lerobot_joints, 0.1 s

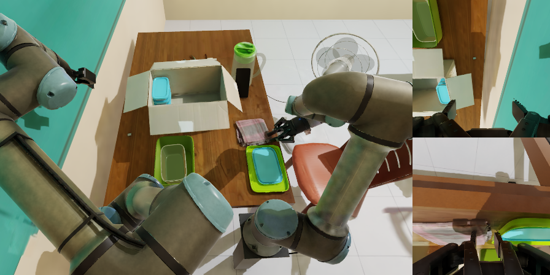R joints -113 -121 -111 -74 137 -134, 423 -377 32, -9 82 -56, -99 -11 0, 31. L joints -43 -54 -110 -85 70 42, 375 330 436, 48 3 -88, -3 100 1, 88. Camera -191 -40 950, 56 -3 -83, -5 -100 0
{"right_j1.pos": -112.9, "right_j2.pos": -121.0, "right_j3.pos": -111.0, "right_j4.pos": -74.0, "right_j5.pos": 136.6, "right_j6.pos": -134.5, "right_grip.pos": 35, "left_j1.pos": -43.1, "left_j2.pos": -53.7, "left_j3.pos": -110.5, "left_j4.pos": -84.7, "left_j5.pos": 70.0, "left_j6.pos": 42.2, "left_grip.pos": 100}

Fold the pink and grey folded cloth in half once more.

{"right_j1.pos": -112.9, "right_j2.pos": -121.3, "right_j3.pos": -111.3, "right_j4.pos": -73.6, "right_j5.pos": 136.6, "right_j6.pos": -134.3, "right_grip.pos": 36, "left_j1.pos": -43.1, "left_j2.pos": -53.7, "left_j3.pos": -110.5, "left_j4.pos": -84.7, "left_j5.pos": 70.0, "left_j6.pos": 42.2, "left_grip.pos": 100}
